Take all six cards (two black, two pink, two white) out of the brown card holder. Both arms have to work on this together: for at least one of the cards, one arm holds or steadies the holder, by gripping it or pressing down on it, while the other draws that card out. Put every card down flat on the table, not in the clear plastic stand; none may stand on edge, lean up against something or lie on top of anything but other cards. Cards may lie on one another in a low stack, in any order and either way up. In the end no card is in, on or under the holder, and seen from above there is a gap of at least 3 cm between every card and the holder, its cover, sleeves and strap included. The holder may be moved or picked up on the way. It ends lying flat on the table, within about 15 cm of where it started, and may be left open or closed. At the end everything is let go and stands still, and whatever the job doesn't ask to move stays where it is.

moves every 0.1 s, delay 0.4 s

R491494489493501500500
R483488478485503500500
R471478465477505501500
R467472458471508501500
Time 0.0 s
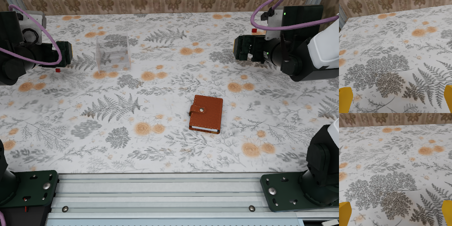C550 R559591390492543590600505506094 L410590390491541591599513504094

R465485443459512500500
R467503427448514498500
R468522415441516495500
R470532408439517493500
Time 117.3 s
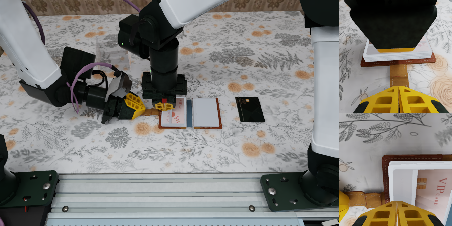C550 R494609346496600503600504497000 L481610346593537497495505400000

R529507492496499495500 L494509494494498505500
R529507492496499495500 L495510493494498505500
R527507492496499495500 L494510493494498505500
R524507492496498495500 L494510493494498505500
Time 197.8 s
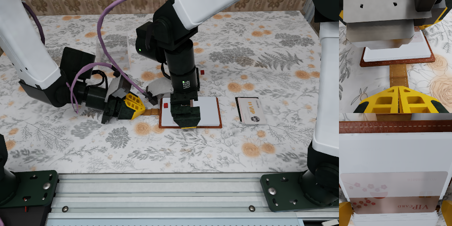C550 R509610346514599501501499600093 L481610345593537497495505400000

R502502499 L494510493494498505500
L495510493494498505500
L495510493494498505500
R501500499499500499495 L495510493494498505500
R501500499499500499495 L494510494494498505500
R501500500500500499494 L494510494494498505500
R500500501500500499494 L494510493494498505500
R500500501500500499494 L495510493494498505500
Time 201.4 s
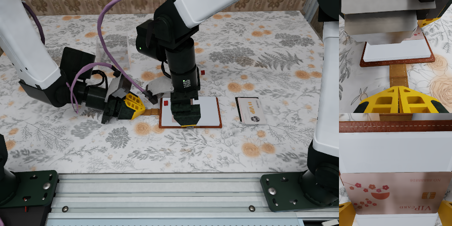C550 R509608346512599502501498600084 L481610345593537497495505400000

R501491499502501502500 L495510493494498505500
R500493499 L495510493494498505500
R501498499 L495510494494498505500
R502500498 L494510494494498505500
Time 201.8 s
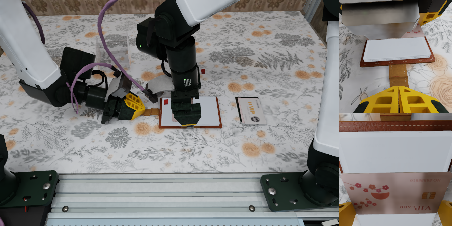C550 R509607345511599502501498600084 L481610345593537497495505400000

R501501499 L494510493494498505500
L495510493494498505500
L495510493494498505500
L495510494494498505500
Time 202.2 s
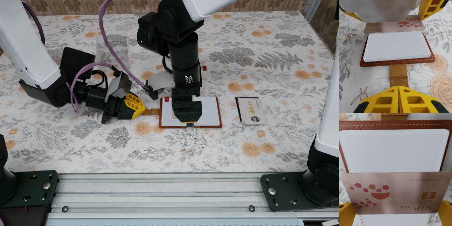C550 R509605345510599503501496600084 L481610345593537497495505400000

R505496500498500498500 L494510494494498505500
R510493500496500495500 L494510493494498505500
R527489500496500495500 L494510493494498505500
R541486501497500496500 L495510493494498505500
R562488503 L495510493494498505500
R576493502498499498500 L495510494494498505500
R581498503498497498500 L494510494494498505500
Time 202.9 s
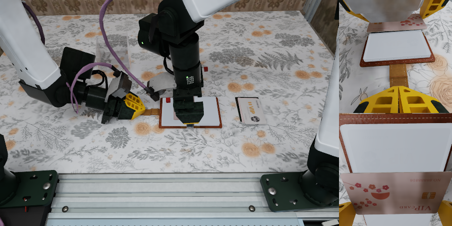C550 R510605344512599502501498600084 L481610345593537497495505400000

R580501505499495498500 L494510494494498505500
R568506506500493498500 L495510493494498505500
R558511507502492499500 L495510493494498505500
R537516507502491499500 L495510493494498505500
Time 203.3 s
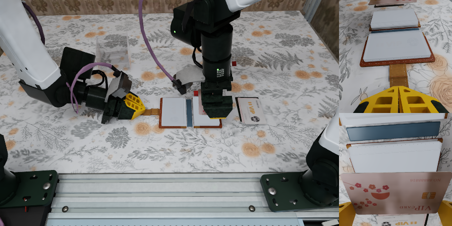C550 R533602345513599498508501600085 L481610345593537497495505400000

R523518508502491499500 L494510494494498505500
R509515510503492500500 L494510494494498505500
R504514510503494500500 L494510493494498505500
R504511508502496499500 L495510493494498505500
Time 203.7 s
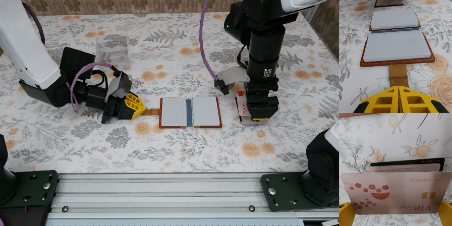C550 R551604344513599496510502600085 L481610345593537497495505400000

R504510506 L495510493494498505500
R504508505 L495510493494498505500
R505508503 L494510494494498505500
R505507502499498498514 L494510494494498505500
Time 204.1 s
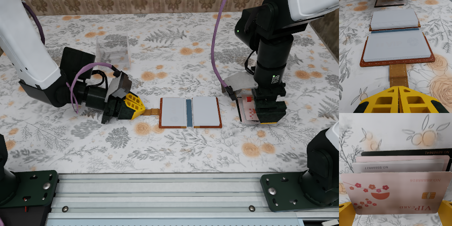C550 R554607345513599499504500600084 L481610345593537497495505400000

R506507502498498498509 L494510493494498505500
R505506501498499498506 L495510493494498505500
R503504501 L495510493494498505500
L495510494494498505500
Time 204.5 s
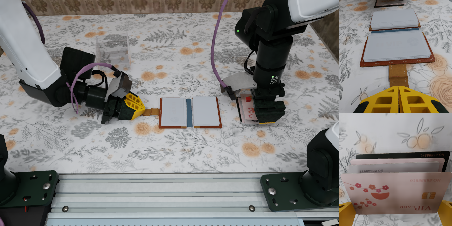C550 R554608346512599501503499600087 L481610345593537497495505400000

L494510494494498505500
R499489500 L494510493494498505500
R498477500 L495510493494498505500
R487474499502524502495 L495510493494498505500
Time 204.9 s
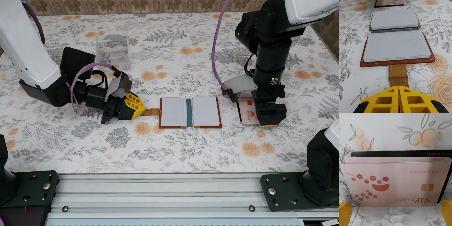C550 R555609346514599499502500600093 L481610345593537497495505400000

R475473500505549503495 L495510494494498505500
R461475497507570505494 L494510494494498505500
R452477493507582506494 L494510493494498505500
R442480491506588508494 L494510493494498505500
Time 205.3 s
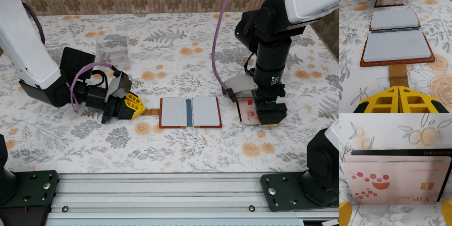C550 R555607347514599499505501600091 L481610345593537497495505400000

R433482490505594509494 L495510493494498505500
R422487490504591509494 L495510493494498505500
R413491490504588509494 L495510494494498505500
R408498490502570507494 L495510494494498505500
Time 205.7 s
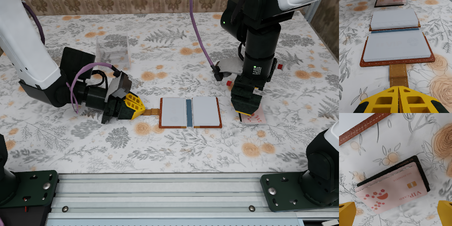C550 R546602348512599502554492584083 L481610345593537497495505400000

R406503490501553506494 L495510494494498505500
R415508490499537505494 L494510493494498505500
R432510491498525504494 L494510493494498505500
R450509495499518503494 L494510493494498505500
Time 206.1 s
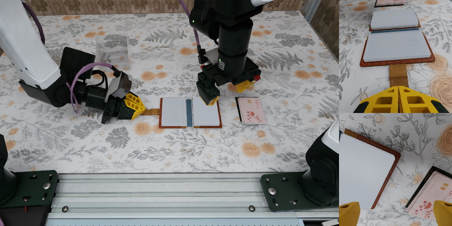C550 R526600347507600503595493530074 L481610345593537497495505400000

R455507497499512503494 L495510494494498505500
R465507497499508502494 L495510494494498505500
R474507497499505502494 L495510493494498505500
R482507498498504501494 L494510493494498505500
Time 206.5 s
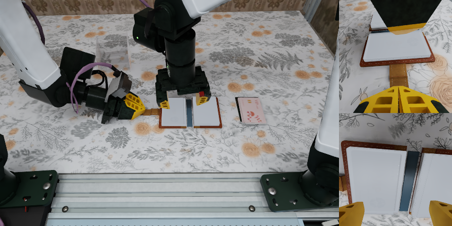C550 R504604345505600502600494507066 L481610345593537497495505400000

R483507500498504501494 L494510493494498505500
R484504500498503502494 L495510494494498505500
R487500498499503502494 L495510494494498505500
R490498496499502502494 L494510493494498505500
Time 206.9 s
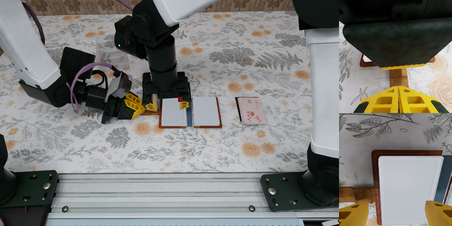C550 R496608345506600501600494502057 L481610345593537497495505400000

R489497496499502503494 L494510493494498505500
R489497496499502503494 L494510493494498505500
R489497496499502503494 L495510494494498505500
R491497496499502502494 L495510494494498505500
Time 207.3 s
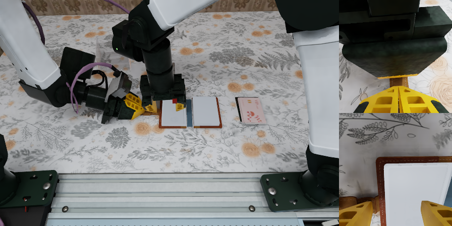C550 R495610346507600501600493501048 L481610345593537497495505400000

R494499497499502501494 L495510493494498505500
R498500498499501500494 L494510493494498505500
R501501498499501499494 L494510494494498505500
R502501499499500499494 L494510494494498505500
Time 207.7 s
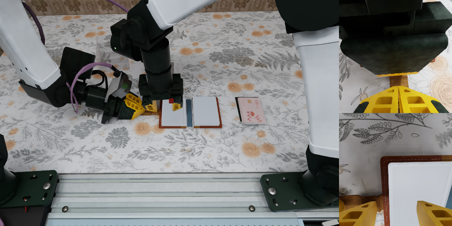C550 R493609346505600501600495500039 L481610345593537497495505400000

R502500499499500499494 L495510493494498505500
R502500499499499499494 L495510493494498505500
R502500499500499499494 L495510493494498505500
R502500499500499499494 L494510494494498505500
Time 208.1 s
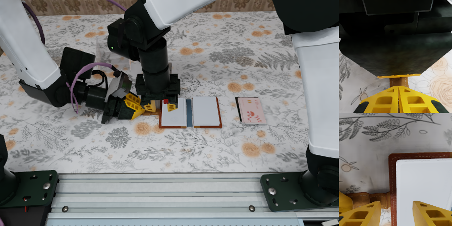C550 R492609345505600501600495498031 L481610345593537497495505400000

R502500499500499499494 L494510494494498505500
R502500499500500499494 L494510493494498505500
R502500499499499499494 L495510493494498505500
R502500499499499500494 L495510493494498505500
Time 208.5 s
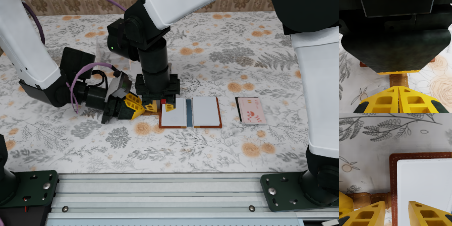C550 R492609345505600500600495498023 L481610345593537497495505400000

L495510493494498505500
L494510494494498505500
L494510494494498505500
L494510494494498505500
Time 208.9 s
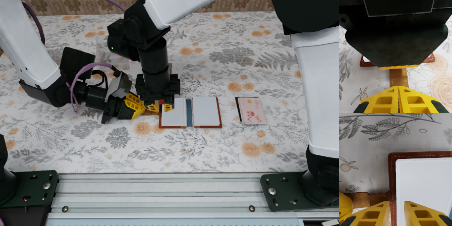C550 R492609345505600500600495498014 L481610345593537497495505400000

L495510493494498505500
R501503500500500499500 L495510493494498505500
R502506501 L495510493494498505500
R502505501 L494510494494498505500
R502505500 L494510494494498505500
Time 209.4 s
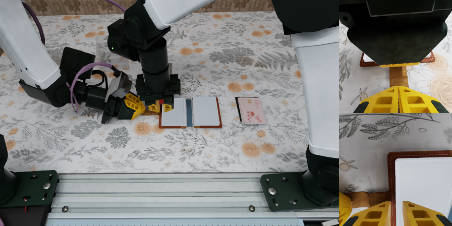C550 R492609345505600500600495499012 L481610345593537497495505400000

R501505500 L494510493494498505500
R501505500 L495510493494498505500
R501505500499501499494 L495510493494498505500
R501504500499501499494 L495510493494498505500
R501504501 L494510494494498505500
R501502501 L494510494494498505500
R501502501 L495510493494498505500
R500502501 L495510493494498505500
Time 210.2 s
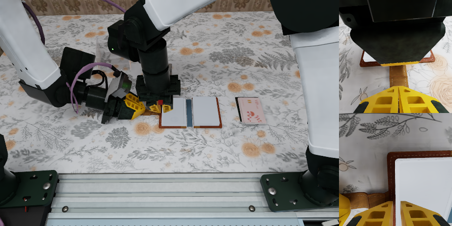C550 R492610345506600499600494499003 L481610345593537497495505400000

R497500501501500503500 L495510493494498505500
R494497501501499506500 L494510494494498505500
R493493501501499510500 L494510494494498505500
R491490501501498514500 L494510493494498505500
R497485500501499518500 L495510493494498505500
R503480500501499520500 L495510493494498505500
R503480500501499517500 L495510493494498505500
R503481500501499511500 L494510494494498505500
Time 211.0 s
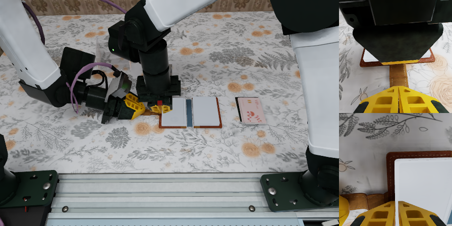C550 R492610345503600500600497499003 L481610345593537497495505400000

R502486499501499505500 L494510494494498505500
R503488499501499503500 L494510494494498505500
R503488500501499503500 L495510493494498505500
R503488500501499503500 L495510493494498505500
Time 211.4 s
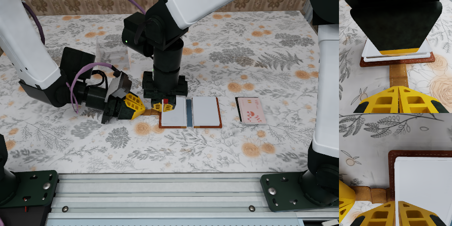C550 R492608345488599499599512498003 L481610345593537497495505400000

R503488500 L495510493494498505500
R503491500 L495510494494498505500
R502495500 L494510494494498505500
R502498500 L494510494494498505500
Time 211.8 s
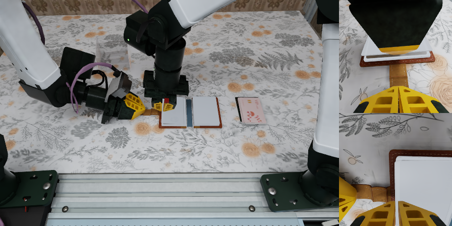C550 R492607345486599499599514499003 L481610345593537497495505400000

L495510494494498505500
L495510493494498505500
L495510493494498505500
L494510493494498505500
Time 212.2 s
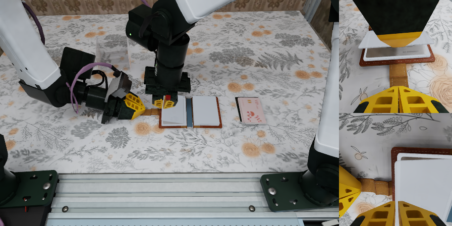C550 R493605345484599500599516500003 L481610345593537497495505400000

R494490501501498514500 L494510494494498505500
R486480502501496530500 L494510494494498505500
R489473503502496540500 L495510493494498505500
R491471503502495543500 L495510493494498505500
R494472503503494544500 L495510493494498505500
R496472503503494545500 L494510494494498505500
R499475502504494543500 L494510494494498505500
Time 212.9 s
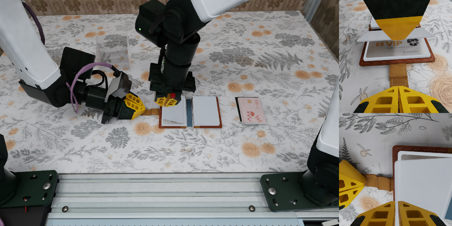C550 R494601345466594500594534499003 L481610345593537497495505400000

R502478502504494541500 L494510493494498505500
R505483500504494536500 L495510493494498505500
R509486499504494532500 L495510493494498505500
R512491497503495526500 L495510493494498505500
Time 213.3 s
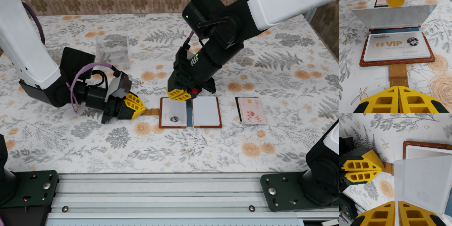C550 R498596345437578500578563499003 L481610345593537497495505400000

R516496496502496521500 L494510494494498505500
R517500495502497515500 L494510494494498505500
R518504495501497510500 L494510493494498505500
R515506496500497506500 L495510493494498505500
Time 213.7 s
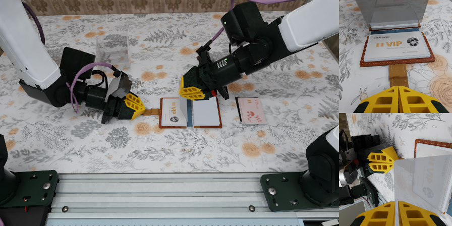C550 R504593345415553500553585499003 L481610345593537497495505400000

R514507496499498504500 L495510493494498505500
R509506497499498502500 L495510493494498505500
R506505497 L494510494494498505500
R502503498500498501500 L494510494494498505500
